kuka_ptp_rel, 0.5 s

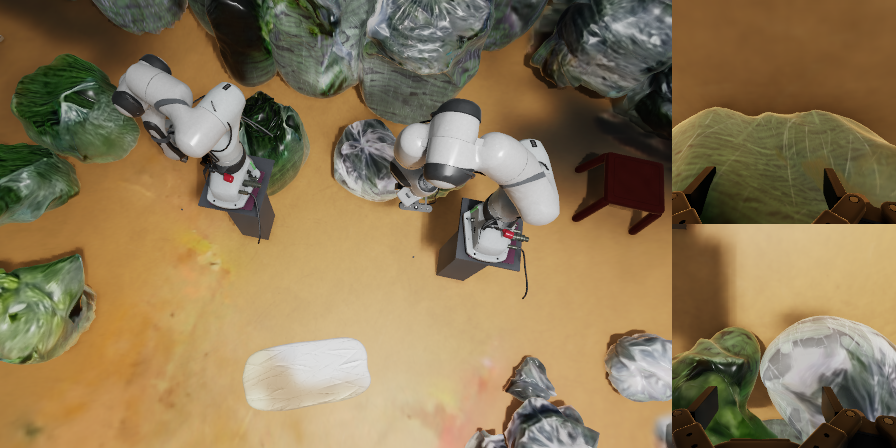R joints 106 45 -26 -140 -149 175 50, 130 -201 386, 34 3 -94, -9 100 0, 88. L joints 70 90 -8 -95 -21 148 -12, 217 699 126, 10 -62 -78, 98 17 -2, 88. Camera -595 -11 1901, 32 5 -95, 20 -98 2

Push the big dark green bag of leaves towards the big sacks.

R: GRIP(88.4)
L: PTP_REL {A1 -1.31, A2 -0.19, A3 -0.23, A4 -1.04, A5 -1.44, A6 1.35, A7 0.09}
L: GRIP(88.2)
